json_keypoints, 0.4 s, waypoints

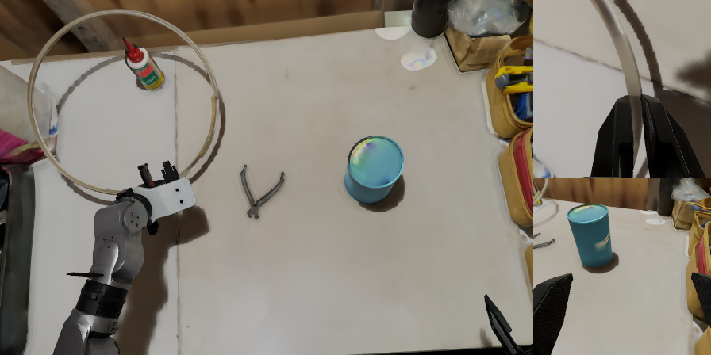R 169 -276 192, 90 37 -24, 38 -92 -1, 82. L 347 253 64, 53 -11 -84, -83 -28 -49, 6. Camera 152 -4 858, 25 10 -96, 1 -100 -10
{"right": {"points": [61.2, -320.7, 221.1, 149.4, -228.7, 193.0, 188.2, -323.3, 191.5]}, "left": {"points": [283.3, 266.1, 165.0, 336.1, 248.9, 57.8, 357.9, 256.4, 70.6]}}

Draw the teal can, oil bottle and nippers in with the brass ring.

{"right": {"points": [61.2, -320.6, 221.2, 149.3, -228.7, 193.2, 188.2, -323.2, 191.8]}, "left": {"points": [285.0, 267.3, 169.6, 342.7, 251.6, 65.1, 359.0, 257.3, 75.2]}}
